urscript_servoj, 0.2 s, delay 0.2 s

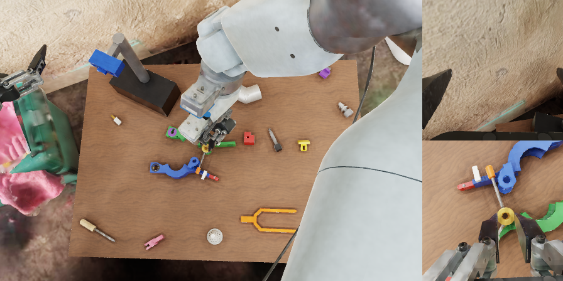R joints 23 70 -112 77 22 19 -40, 356 -93 145, -32 22 -92, 56 83 0, 19. L joints 89 -69 -28 -122 -18 18 -4, 481 209 383, 95 -15 -28, -15 -99 -1, 101. Camera 147 -199 967, 26 11 -96, 3 -99 -11
servoj([0.3934, 1.2195, -1.9491, 1.3362, 0.3844, 0.3298, -0.6913]) # right
rq_move(208) # right
servoj([1.5529, -1.2014, -0.4867, -2.1309, -0.3145, 0.3226, -0.0767]) # left
rq_move(0) # left

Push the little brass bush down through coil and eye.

servoj([0.3924, 1.2198, -1.9491, 1.3349, 0.3837, 0.3306, -0.6904]) # right
rq_move(178) # right
